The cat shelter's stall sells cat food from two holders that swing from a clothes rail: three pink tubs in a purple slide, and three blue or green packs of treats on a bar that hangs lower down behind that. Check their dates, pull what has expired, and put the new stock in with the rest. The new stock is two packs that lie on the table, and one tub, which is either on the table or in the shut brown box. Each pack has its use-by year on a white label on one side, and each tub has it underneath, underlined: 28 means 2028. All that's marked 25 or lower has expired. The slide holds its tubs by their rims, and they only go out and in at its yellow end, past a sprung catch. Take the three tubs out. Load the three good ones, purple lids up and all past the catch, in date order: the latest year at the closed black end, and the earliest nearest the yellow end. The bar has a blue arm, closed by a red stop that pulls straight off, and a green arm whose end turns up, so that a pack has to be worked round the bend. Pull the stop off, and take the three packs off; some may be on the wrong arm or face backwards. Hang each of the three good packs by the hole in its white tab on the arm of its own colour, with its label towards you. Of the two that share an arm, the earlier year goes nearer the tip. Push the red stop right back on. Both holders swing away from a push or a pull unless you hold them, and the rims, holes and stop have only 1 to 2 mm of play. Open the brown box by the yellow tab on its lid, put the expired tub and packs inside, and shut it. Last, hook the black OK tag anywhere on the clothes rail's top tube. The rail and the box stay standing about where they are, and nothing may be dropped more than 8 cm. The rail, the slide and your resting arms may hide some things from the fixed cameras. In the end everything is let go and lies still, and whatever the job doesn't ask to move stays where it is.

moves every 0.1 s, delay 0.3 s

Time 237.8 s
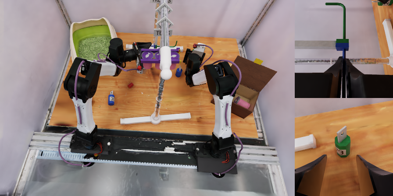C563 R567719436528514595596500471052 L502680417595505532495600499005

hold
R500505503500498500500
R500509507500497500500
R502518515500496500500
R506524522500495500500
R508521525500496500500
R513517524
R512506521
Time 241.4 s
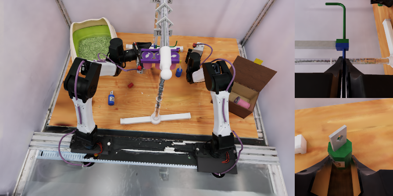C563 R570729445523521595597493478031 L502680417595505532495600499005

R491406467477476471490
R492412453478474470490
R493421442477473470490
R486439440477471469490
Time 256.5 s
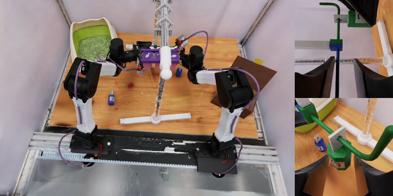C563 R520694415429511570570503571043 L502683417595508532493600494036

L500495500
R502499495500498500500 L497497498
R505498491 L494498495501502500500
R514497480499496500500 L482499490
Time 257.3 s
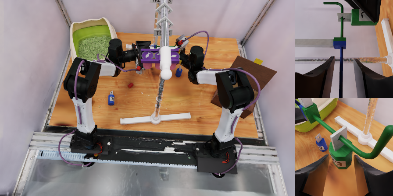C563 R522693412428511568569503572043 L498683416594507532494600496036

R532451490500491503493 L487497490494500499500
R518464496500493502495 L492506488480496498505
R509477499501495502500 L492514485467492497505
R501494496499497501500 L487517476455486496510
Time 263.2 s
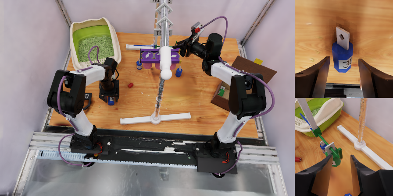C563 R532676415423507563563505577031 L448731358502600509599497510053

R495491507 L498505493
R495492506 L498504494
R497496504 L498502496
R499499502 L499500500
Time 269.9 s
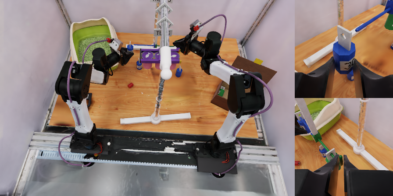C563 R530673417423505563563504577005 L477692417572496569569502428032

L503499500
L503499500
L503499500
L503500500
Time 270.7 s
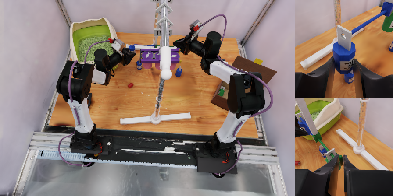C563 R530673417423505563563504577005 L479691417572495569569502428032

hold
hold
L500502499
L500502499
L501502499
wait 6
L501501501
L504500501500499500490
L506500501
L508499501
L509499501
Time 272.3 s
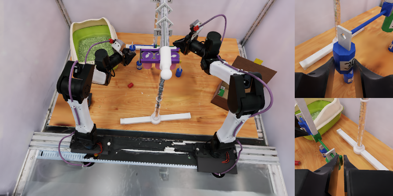C563 R530673417422505563563504577005 L479692417572495569569501428032

L509499500
L511499499
L510498498
L510498497
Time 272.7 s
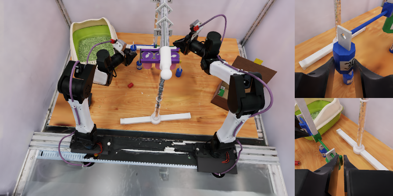C563 R530673417423505563564503577005 L480692418569495572572501430032

L510498496501504501490
L510498496501504501490
L510498496501504500490
L510498496501504501490
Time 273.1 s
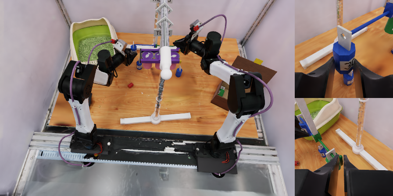C563 R530673417423505564564503577005 L480692418568495573573501432032

L509498496501504501490
L509498496501504501490
L508498496500504500490
L508498496501504500490
L507498497501504500490
L506497497501503500490
L506497497501503500490
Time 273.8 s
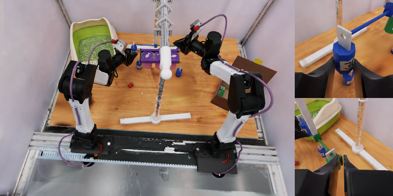C563 R531673417423505564564503577005 L481692418568496573573501432032

L505497497501503500490
L505497498501503500490
R498501499 L505497498501503500490
R498501499 L505497498501503500490
L504497498
R498501499 L504497498
R498501499 L504497498
R498501499 L504497499
R498501499 L503497499
R498501499 L503497499
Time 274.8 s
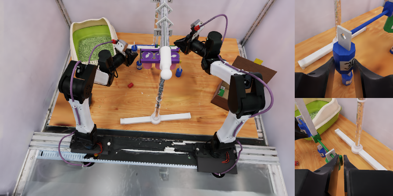C563 R531673417424505564564503576006 L481693418569496572572501431031

R498501499 L503497499
R498501499 L504497499
R498501499 L503497499
R498501499 L503497499
L502496498
L501496497502503499490
L498497497502503499490
L495498497501503499490
L496498497501503499490
L496498498
L496498499
L496498499
L496497500
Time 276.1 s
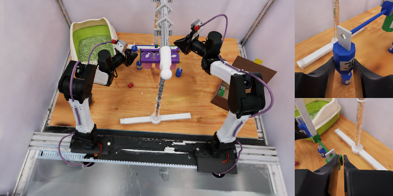C563 R531673417424505564564503576006 L481693417571496571571501429031

L496497500
L496497500
L495498500
L496497500
L496497500
L495498500
L496498500
L495497500
L495498500
L495498499501499499490
L496498498
L496498496
L496498497
L496498497
L496498497
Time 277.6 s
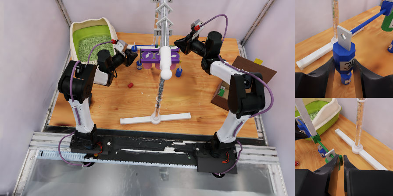C563 R531673417424505564564504576006 L482693417571496570570501429031

L496498497
L496498497
L496498497
L496498497
L496498497
L495498497
L496498497
L496498497
L496498497
L496498497
L496498496
L495498496500498499490
L496497496
L496497495
L496497496
L496497496
L496497497
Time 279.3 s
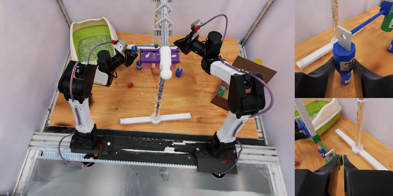C563 R531673417423505564564504576006 L482692416571495570570501429031

L497497497
L496497497
L497498498
L497498499
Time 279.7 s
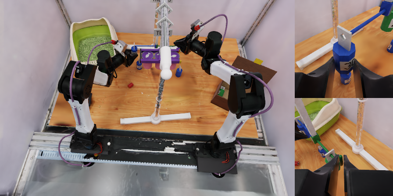C563 R531673417423505564564504577006 L481692416571495570570501429031

L497498499
L497498499
L497498500
L497498502
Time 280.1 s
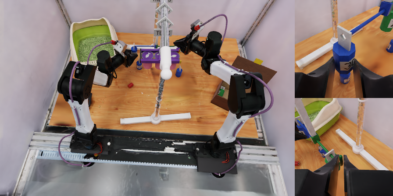C563 R531673417423505564564504577006 L481692415571495570570500429031

L498499502
L498499502
L498499502
L498499503
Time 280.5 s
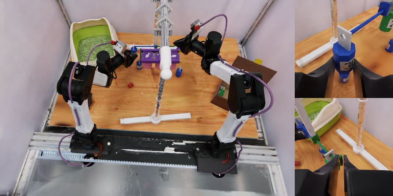C563 R531673417423505564564505577005 L481692415571495570570500429031

L498499502
L498499502
L498500502
L497500501500498500490
L496500499499496501490
L496498496499496501490
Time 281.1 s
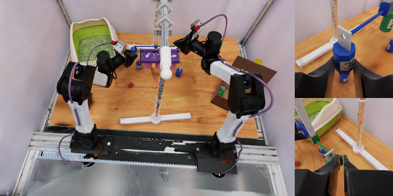C563 R531673417423505564564505577005 L481692415571495571571500429031

L496498493499497501490
R504499502 L490501498499495501490
R509498505502503499496 L483504505499493501490
R509498505502503498496 L483503507500494501490
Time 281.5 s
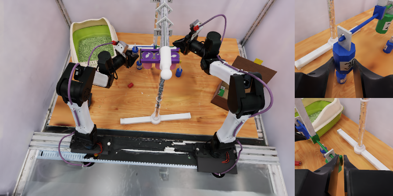C563 R528674416422505562562506578006 L485690412572496569569500427032

R509498505502503498496 L483502507500494501490
R508498504502502499496 L483502507500494501490
R507498504502502499496 L483503507500494501490
R505498503 L484502507500494501490
R505498503 L486502506500495501490
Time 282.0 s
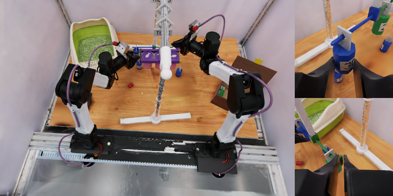C563 R528674416422505562562506578006 L485690411572496569569499428032

R505498503 L489502505500496500490
R504498502 L493502504
R503498501 L497502502
L499501502
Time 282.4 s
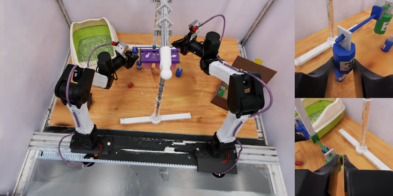C563 R529674416422505562562505578006 L482691412570497571571500430032

hold
hold
hold
hold
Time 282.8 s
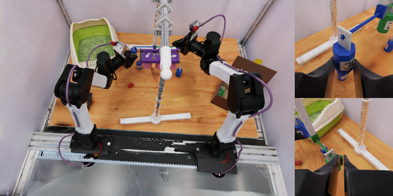C563 R529674416422505562563504578006 L481691412569497572572500431032

hold
hold
hold
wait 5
L500501501500499501490
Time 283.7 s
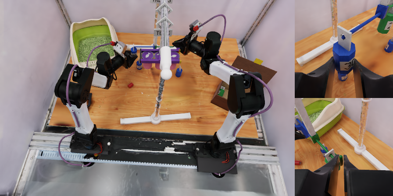C563 R529673416422505562563504578006 L481691412569496572572500431032

L501501502
L502502502500498501490
L504503503500497501490
L506503503
L507503502
L507502501
L506501500
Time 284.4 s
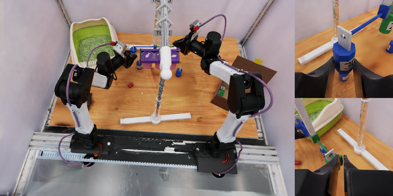C563 R530673416422505563563504578005 L480691413567496574574500433032

L504501501
L504501500
L505501500
L505501500
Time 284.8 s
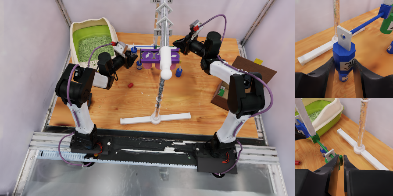C563 R530673416422505563563504578005 L481691413567496574574500433032

L504501500
L502501501
L500502501
L500502500
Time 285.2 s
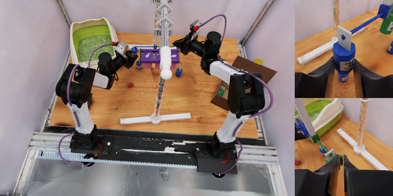C563 R530673416422505563563504578005 L482691413567496574574500433032

L500502500
L500502500
L500502500
L500502500
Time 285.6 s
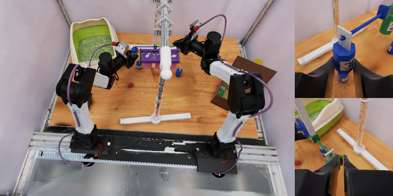C563 R530673416422505563563504578005 L482691414567496574574501433032

hold
hold
hold
L503501501
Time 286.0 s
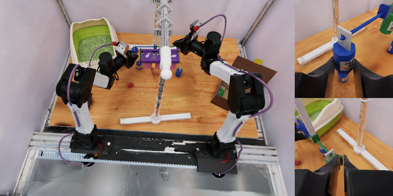C563 R530673416422505563563504578005 L482691414567497574574501433032

L505501502499499500490
L514502503
L521502504
L528502504
L529503504
L529502504
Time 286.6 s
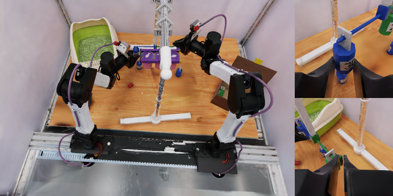C563 R530673416422505563563504578005 L486691414567497574574501433032

L528502505
L524500504500499500490
L520500503
L510500502
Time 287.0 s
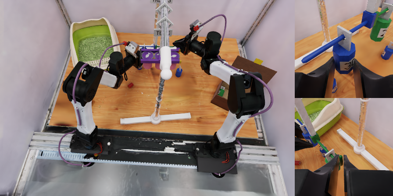C563 R530673416422505563563504577005 L497692415568497573573500432032

L503500501
hold
L498499501
hold
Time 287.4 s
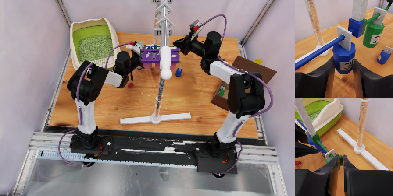C563 R530673416422505563563504577005 L502692415568497573573500432032

hold
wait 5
L499499501501500500514
L499499501501500500512
L499499500501500500511
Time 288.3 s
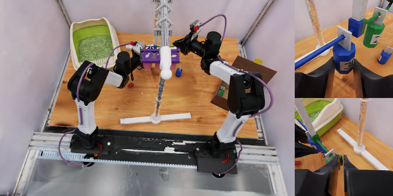C563 R530673416422505563563504577005 L502692415568498574574500432032

hold
hold
hold
L498498495
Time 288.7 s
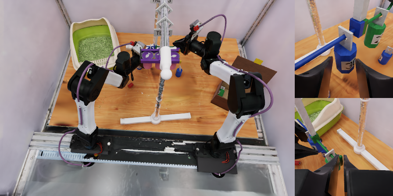C563 R530673416422505563563504577005 L502692415567498574574501433043

L496496491502502499500
L486498483502501499500
L476500476502499499500
L466511480500495500500
L461519489500491501500
L461538500496488503509
L460556507492486505509
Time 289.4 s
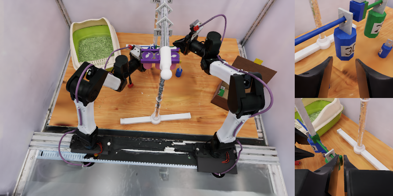C563 R530673416422505563563504577005 L496697410566500575575500434043

L466562508490487505508
L472559505489490505500
L482533501494494503500
L490512500499497501500
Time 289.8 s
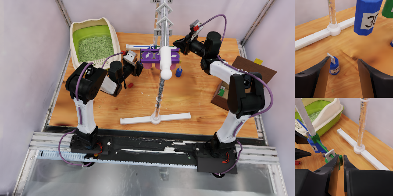C563 R530673416422505563563504577005 L486711411557508582582499443052

L494501500
L496500499
L496503498
L495504498
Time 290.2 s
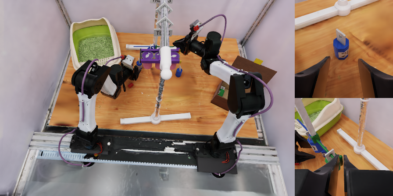C563 R530673416422505563563504577005 L482719412553514584585499447053

L496505498
L497504498
L499502499
hold
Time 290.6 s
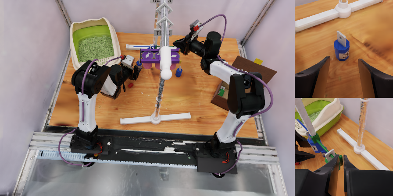C563 R530673416422505563563504577005 L481719412552513584585499447053

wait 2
L501503504
L502506507501499499500
L506516515
L509522523501499499500
L513517528
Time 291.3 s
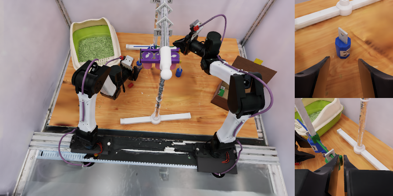C563 R530673416422505563563504577005 L481721412552514584585499448053

L514511527501500499500
L514500521
L512500516501501499500
L509501509
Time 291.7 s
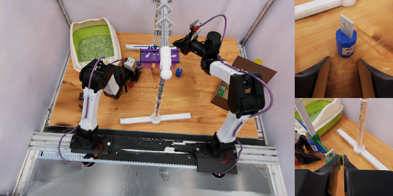C563 R530673416422505563563504577005 L483729418551515585586499449053

L508503504
L507503502
L507501502
L507501501
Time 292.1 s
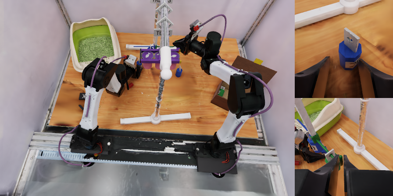C563 R530673416422505563563504577005 L484729422550513585586500449053

L507501501
L507501501
L506501500
L503502500
